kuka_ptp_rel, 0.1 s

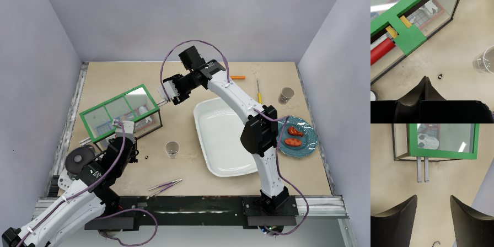R joints 35 127 125 -55 -37 -86, 404 77 194, 0 74 -67, 73 46 51, 49. L joints -39 34 27 -30 -24 -19, 205 217 132, 82 -13 -55, -14 -99 1, 0. Camera -150 22 976, 47 0 -88, -1 -100 0

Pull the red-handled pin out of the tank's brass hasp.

R: PTP_REL {A1 0.00, A2 0.06, A3 -0.33, A4 -0.01, A5 0.16, A6 -0.01}
R: GRIP(48.7)
L: PTP_REL {A1 -0.05, A2 0.01, A3 -0.11, A4 0.15, A5 -0.05, A6 -0.01}
